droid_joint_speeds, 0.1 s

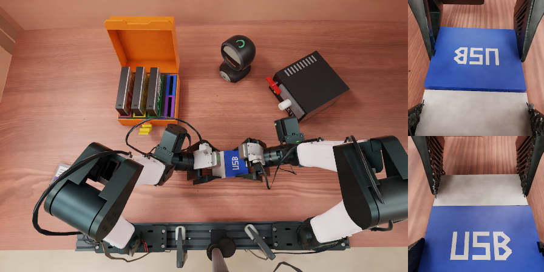R joints 11 102 31 -6 -56 -74, 216 -68 24, -3 84 -54, 100 3 -2, 82. L joints -27 104 26 23 48 45, 213 0 24, 1 -84 -54, -100 -2 1, 82. Camera 58 28 787, 31 1 -95, -1 -100 -2

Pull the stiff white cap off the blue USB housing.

[-0.17, 0.06, 0.07, -0.26, 0.00, -0.25, 0.55, 0.17, -0.14, -0.04, -0.16, 0.02, 0.14, 0.56]
